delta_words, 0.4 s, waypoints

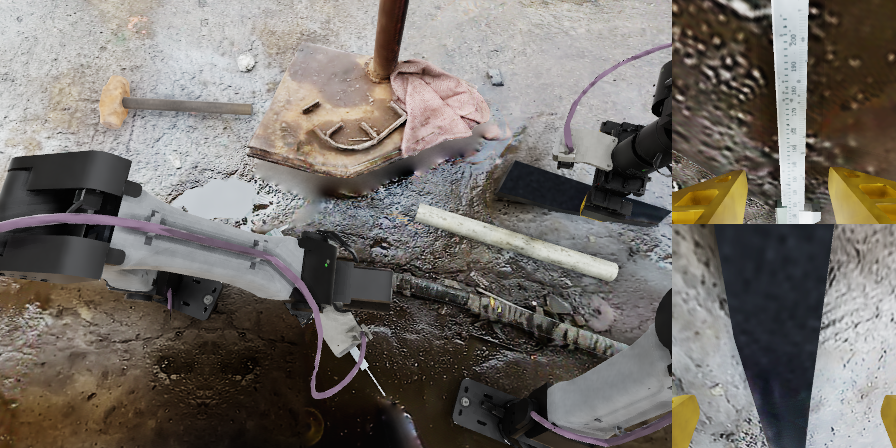R 423 613 255, 3 100 7, 31 -8 95, 94. L -31 688 72, 1 100 0, -82 0 -57, 42. Camera 708, 0 96 28, 100 1 0

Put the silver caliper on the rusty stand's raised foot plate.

R left 3 near 8 tipnear 2 tipleft 1 open 1 L left 6 down 11 away 3 tipleft 1 open 1
